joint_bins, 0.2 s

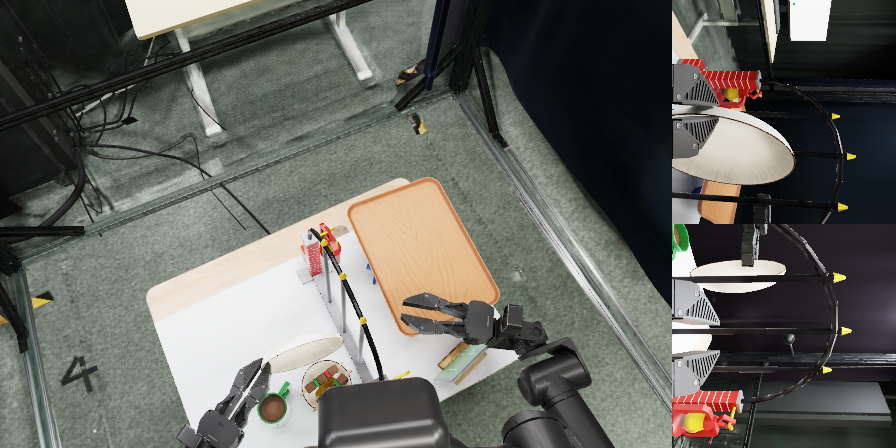R joints 25 -37 0 -109 -36 -14 61, 339 -125 245, 30 95 1, 95 -30 0, 25. L joints 58 22 12 -123 23 -27 -35, 259 187 230, 80 -60 -3, -60 -80 2, 10. Camera 17 39 1359, 44 -3 -90, -11 -99 -2

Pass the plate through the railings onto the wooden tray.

128 128 128 128 128 128 128 57 127 123 125 127 122 126 132 0
